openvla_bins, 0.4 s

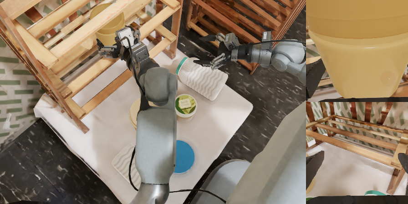R 153 -186 945, -93 -12 34, 26 -88 39, 100. L -140 -228 870, -53 -60 60, 83 -51 22, 96. Camera 1057, 0 -41 -91

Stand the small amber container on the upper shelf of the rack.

128 128 128 128 128 128 255 128 127 127 130 128 128 255
